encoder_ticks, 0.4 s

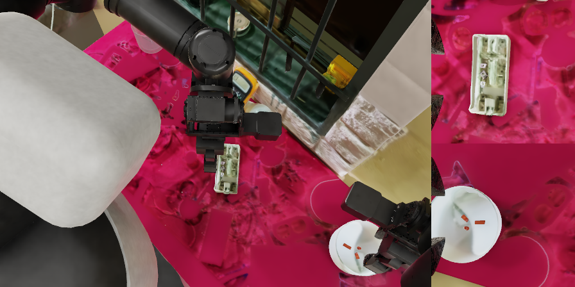R joints -121 -66 142 -115 -14 25 56, 395 -349 157, 0 0 -100, 97 26 0, 45. L joints -78 26 -99 -100 145 55 69, 302 31 111, 0 0 -100, -72 -69 0, 44. Camera 119 -177 939, 24 25 -94, 73 -69 0
677,1299,3669,737,1884,2336,2686,45,1165,2344,925,908,3694,2675,2838,44

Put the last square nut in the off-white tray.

done
